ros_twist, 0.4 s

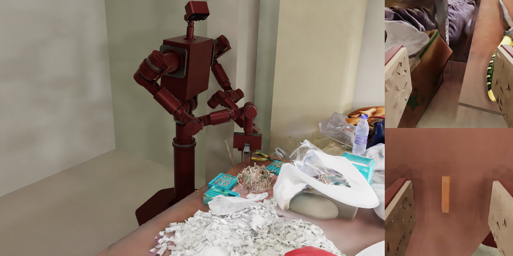R 439 -135 28, 0 0 -100, -96 -29 1, 33. L 423 59 121, 76 3 -65, 4 -100 0, 37. Base. Head -34 57. Camera 1002 -1876 863, -42 84 -34, 89 45 0

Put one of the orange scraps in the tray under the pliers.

right_twist: {linear: {x: 0.009, y: 0.006, z: -0.002}, angular: {x: 0.01, y: -0.04, z: -0.06}}
right_gripper: {position: 0.021}
left_twist: {linear: {x: 0.000, y: 0.000, z: 0.000}, angular: {x: 0.00, y: 0.00, z: 0.00}}
left_gripper: {position: 0.037}
cmd_vel: {linear: {x: 0.000, y: 0.000}, angular: {z: 0.000}}
head: {pan: 0.00, tilt: 0.00}
